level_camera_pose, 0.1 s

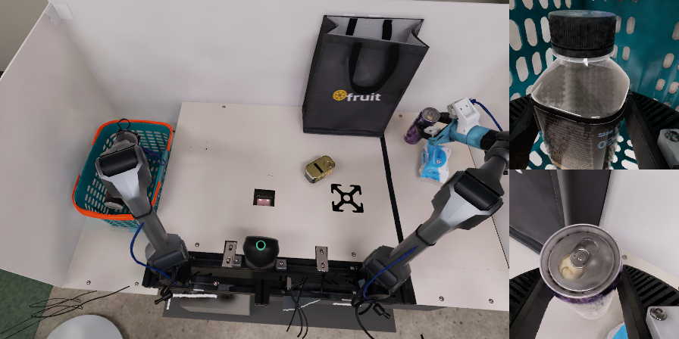R 552 775 622, -35 55 76, 87 -11 48, 55. L -467 972 507, -40 91 -9, 92 40 -4, 69. Camera 1093, 0 87 50, 100 0 0
R638694405465555576587489548055 L383743377460591491592540496069

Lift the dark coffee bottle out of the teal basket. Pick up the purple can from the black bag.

R637694405465556575587489548014 L384742377460591492592540494028
